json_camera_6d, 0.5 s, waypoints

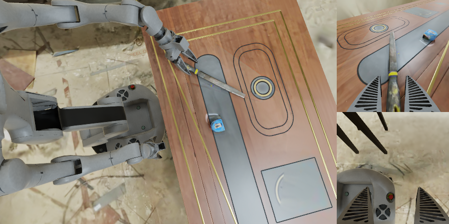R -66 218 1252, 21 10 97, 25 96 -15, 119. L 117 -223 1009, 62 45 64, -48 87 -14, 65. Base. Camera 1003, 0 -15 -99
{"right": {"position": [-0.066, 0.218, 1.252], "rotation": [0.946, -0.276, -0.173, 0.251, 0.956, -0.152], "gripper": 0.119}, "left": {"position": [0.117, -0.223, 1.009], "rotation": [0.621, 0.221, -0.752, -0.478, 0.867, -0.140], "gripper": 0.065}, "base": [0.000, 0.000, 0.000]}

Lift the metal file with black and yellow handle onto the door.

{"right": {"position": [-0.065, 0.218, 1.252], "rotation": [0.946, -0.275, -0.173, 0.250, 0.956, -0.153], "gripper": 0.119}, "left": {"position": [0.116, -0.221, 1.023], "rotation": [0.622, 0.222, -0.750, -0.477, 0.868, -0.139], "gripper": 0.064}, "base": [0.000, 0.000, 0.000]}
